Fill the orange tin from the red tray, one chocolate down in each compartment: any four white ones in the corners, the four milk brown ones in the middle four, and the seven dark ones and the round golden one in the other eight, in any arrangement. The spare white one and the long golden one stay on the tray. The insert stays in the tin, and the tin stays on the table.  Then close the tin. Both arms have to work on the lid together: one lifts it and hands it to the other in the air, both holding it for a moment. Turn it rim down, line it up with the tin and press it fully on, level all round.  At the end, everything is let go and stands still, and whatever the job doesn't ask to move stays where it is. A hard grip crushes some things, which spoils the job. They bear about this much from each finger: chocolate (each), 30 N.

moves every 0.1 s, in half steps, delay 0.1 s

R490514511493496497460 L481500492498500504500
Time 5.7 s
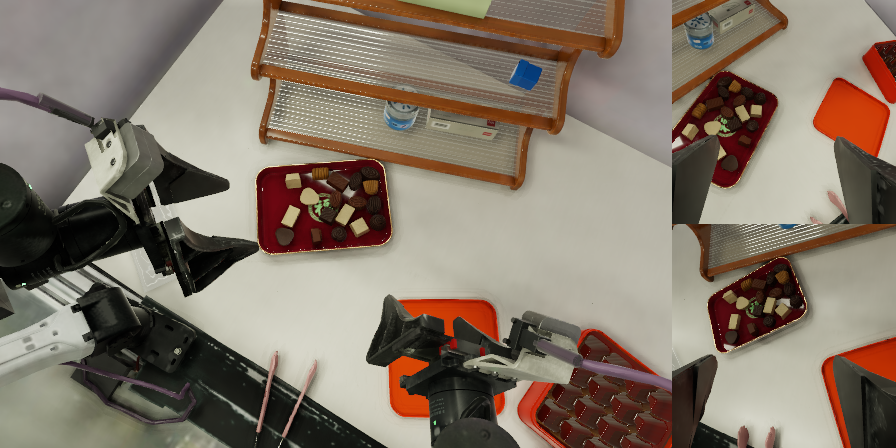C574 R528623262506541591591535478086 L478612288588526539545476414087

R483530522488490496460 L462502483496502509500
R475542532481486492460 L445500475494504513500
R471540536480482494484 L436490464494508513500
R468528536482482494488 L435484455494512513500
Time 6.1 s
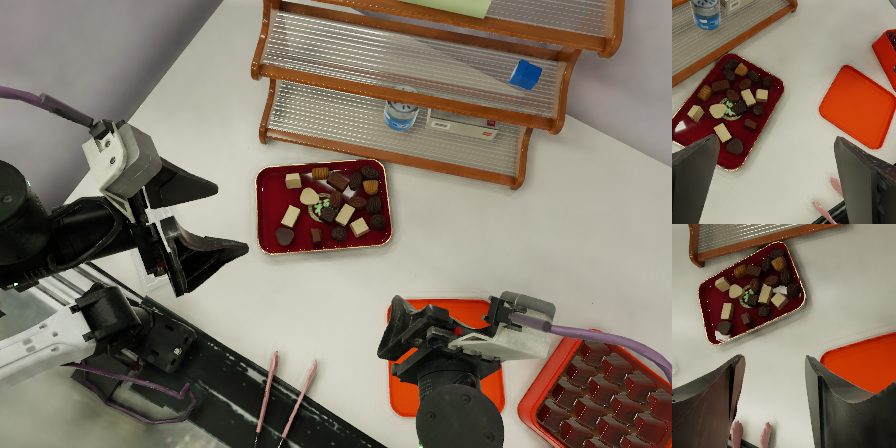C574 R526630265504549587593531478039 L473615288586532540549475416087

R466514537487480494500 L437488449494514513500
R464506538490480495500 L443498448493516516500
R467508538490480495500 L446502449493516516500
R469512537488482496500 L456500450494518513500
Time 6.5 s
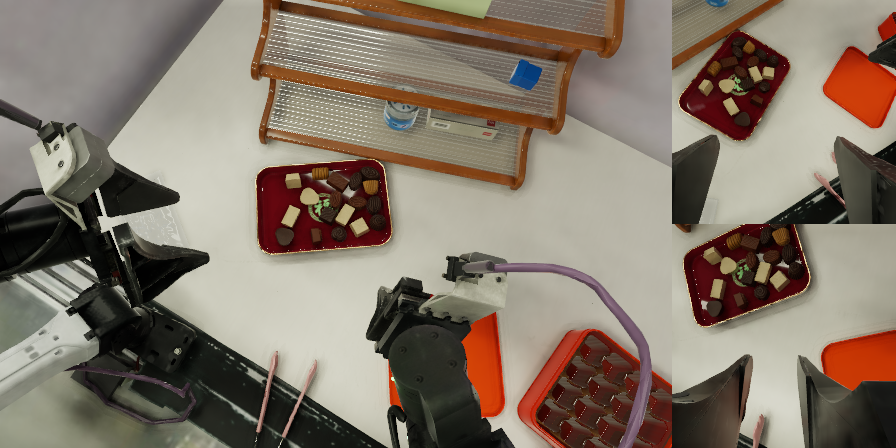C574 R521638269499559581595525483032 L464613284583539540551475418087

R471512536488482496500 L461498451496518509500
R471512536489482493500 L479496457499520505500
R471510536489482493500 L492494463499520503500
R471510536489484493500 L501492467502520499500
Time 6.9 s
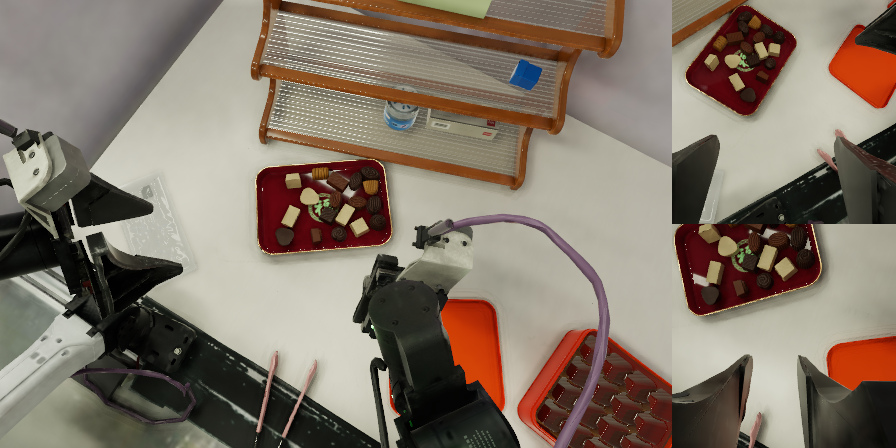C574 R517644274495567574597521488032 L458614282581545538553476418087

R470512535489484493500 L503488475502516496500
R468512533489484493500 L505486481502512496500
R467514531489482493500 L505484485502510496500
R469514530489482493500 L504486488502508496500
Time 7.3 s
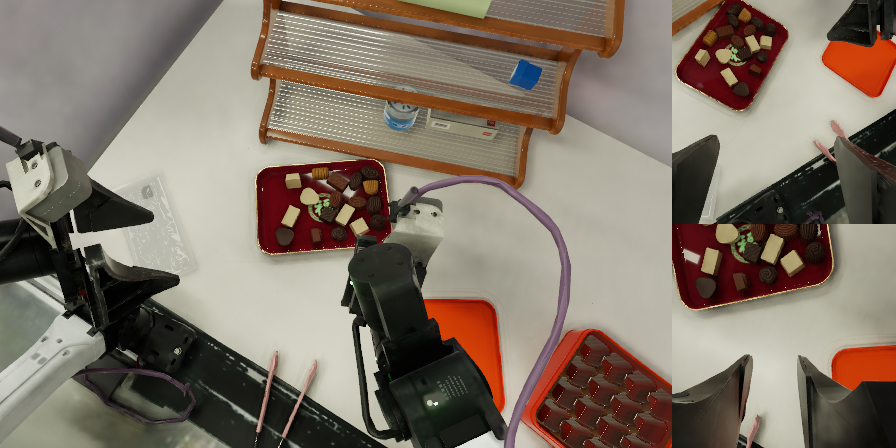C574 R513649278493573568598517492032 L458615279582546534549475416087

R472514531489484493500 L503490493502506496500
R472514531489484493500 L502498496
R471514529489484493500
R471514529489484493500
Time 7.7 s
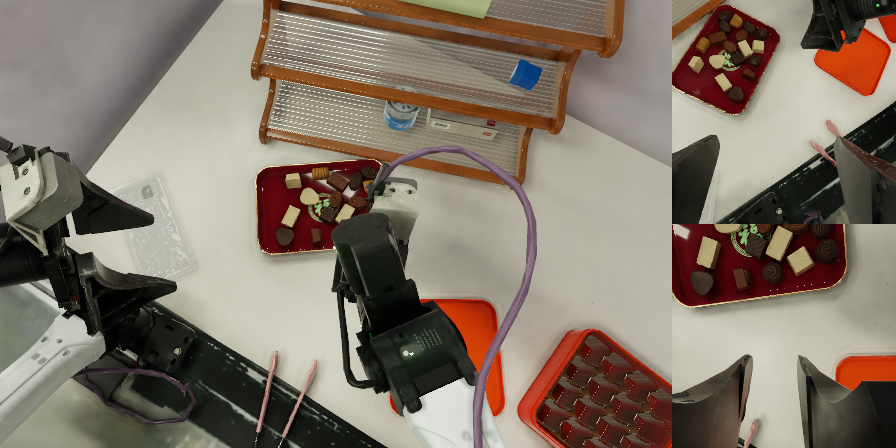C574 R510655283492579561599513497032 L458613278584544532545476414087

R470516527488484491500
R469514526488484491500
R468516524488484491500
R468516521488484491500
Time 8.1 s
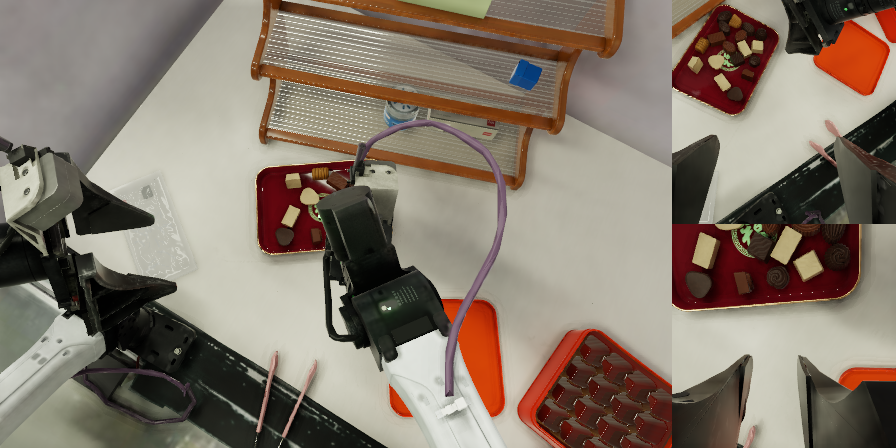C574 R507659287492583555600509501032 L458613278584543531545476414087

R466516521488484491500
R466516521488484491500
R466518518488484491500
R468520517488484491500
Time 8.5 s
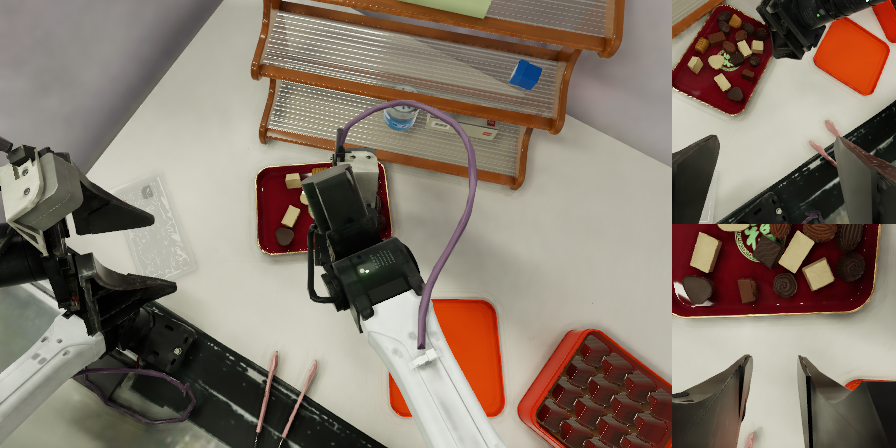C574 R504664291492587548600506505032 L458613278584543531545476414087

R467522515489486493500
R468522517490486492500
R466524518491486493500
R466524518491488493500
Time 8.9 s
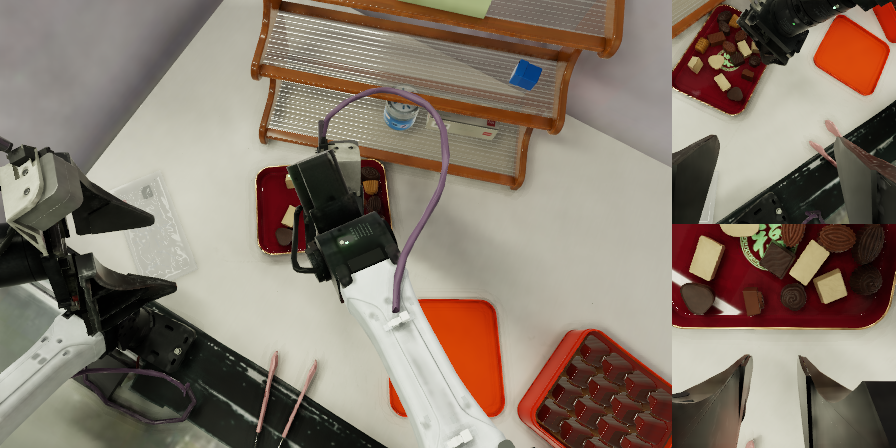C574 R501669295494590543600503509032 L458613278584543531545476414087

R468522517492488495500
R471516513495490496500
R475512508496492498500
R476506507499492498500
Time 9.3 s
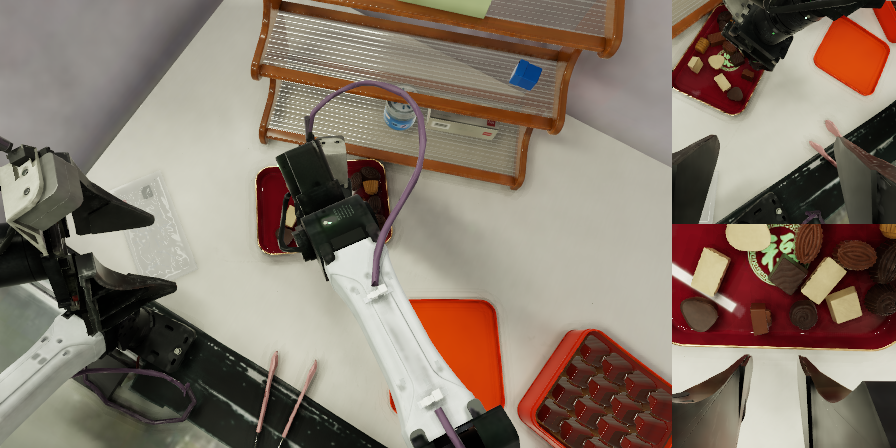C574 R498674298494592539599501512032 L458613278584543531545476414087

R475504508502492499500
R476504510502494499500
R476504510502494499500
R473504514502494499500
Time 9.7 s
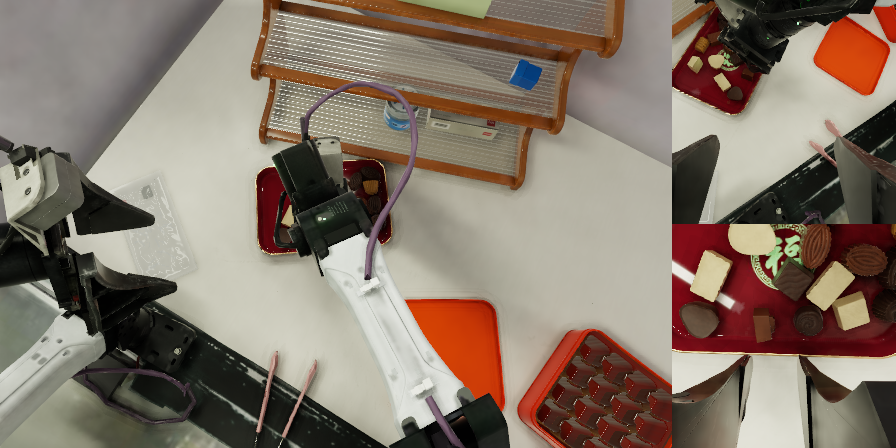C574 R497677299495593538599501513032 L458613278584544531545476414087

R478502511
R481496507
R485494502
R485490502
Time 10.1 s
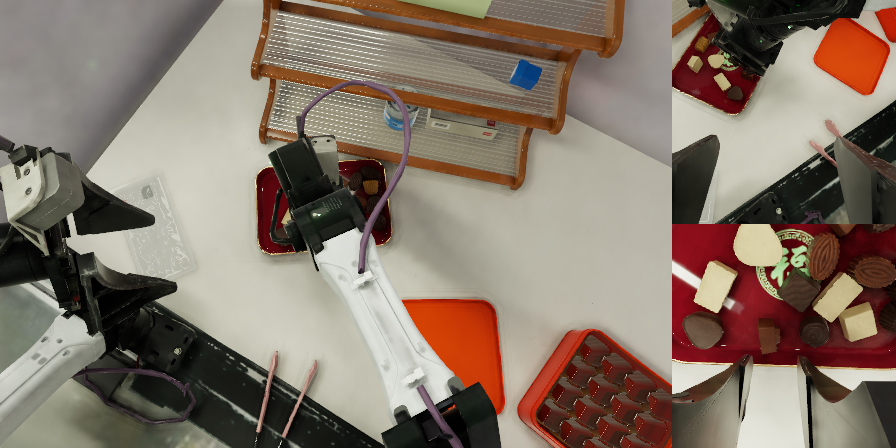C574 R495679300495593537599501513032 L458613278584544531545476414087

R485490502
R485488502
R487492501
R493496500
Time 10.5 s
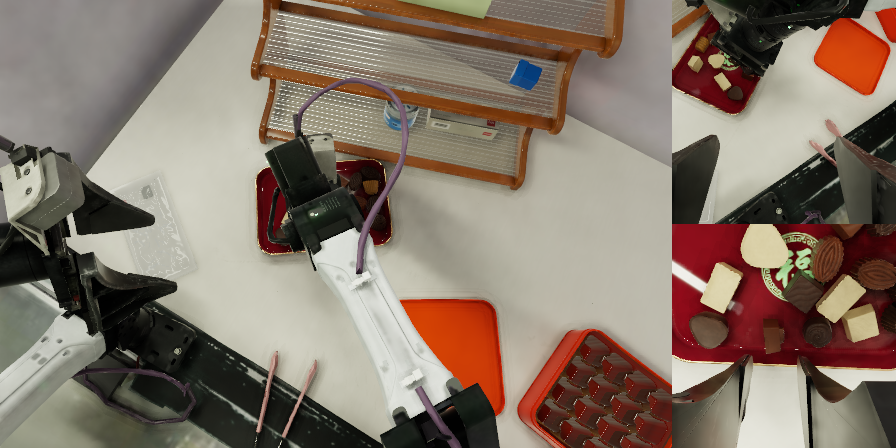C574 R494677300494592538599501514032 L458613278584544531545476414087

hold
R504504500
R504502500
R504500502
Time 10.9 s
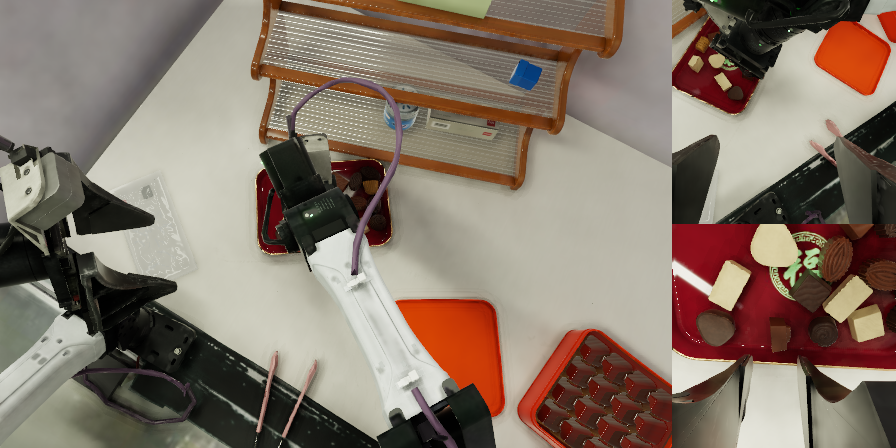C574 R493677300494592538599500516032 L458613278584544532545476414087

R504498502
R504498502
R504498502
R504498502
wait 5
R505510504500498500500
R508520505500494500500
R506530506500494500500
R505540504
R505546501
